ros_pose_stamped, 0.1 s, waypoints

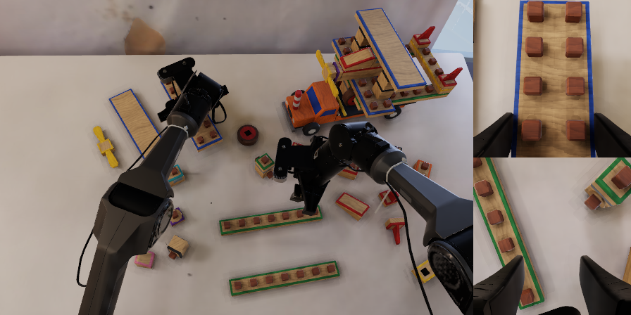R 361 -82 73, 6 27 -96, 98 -19 1, 45. L 576 155 60, 46 21 -86, 45 -89 2, 63. Camera 10 47 845, 48 0 -88, -1 -100 0
right_pose: {position: {x: 0.3613, y: -0.0823, z: 0.0732}, orientation: {x: -0.763, y: -0.631, z: -0.111, w: 0.085}}
right_gripper: {position: 0.0453}
left_pose: {position: {x: 0.5757, y: 0.1551, z: 0.0601}, orientation: {x: -0.939, y: -0.226, z: -0.256, w: 0.052}}
left_gripper: {position: 0.0632}

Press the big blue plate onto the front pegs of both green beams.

right_pose: {position: {x: 0.4508, y: -0.1431, z: 0.0832}, orientation: {x: -0.794, y: -0.585, z: -0.134, w: 0.096}}
right_gripper: {position: 0.0467}
left_pose: {position: {x: 0.5048, y: 0.0557, z: 0.1401}, orientation: {x: -0.936, y: -0.217, z: -0.276, w: 0.017}}
left_gripper: {position: 0.0231}
